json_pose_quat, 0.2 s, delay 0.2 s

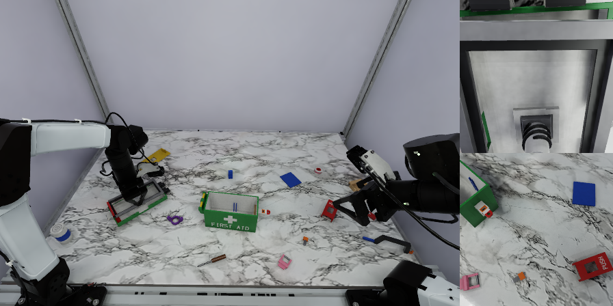R 162 -285 236, 58 43 -69, 60 -80 0, 95. L 291 305 62, 0 0 -100, -78 -62 0, 77. Camera -175 -1 643, 76 0 -65, 1 -100 1
{"right": {"position": [0.162, -0.285, 0.236], "rotation": [0.125, -0.874, -0.288, -0.371], "gripper": 0.095}, "left": {"position": [0.291, 0.305, 0.062], "rotation": [0.001, -0.901, 0.433, 0.002], "gripper": 0.077}}

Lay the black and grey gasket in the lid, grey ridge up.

{"right": {"position": [0.162, -0.285, 0.237]}, "left": {"position": [0.290, 0.302, 0.055], "rotation": [0.001, -0.909, 0.417, 0.002], "gripper": 0.036}}
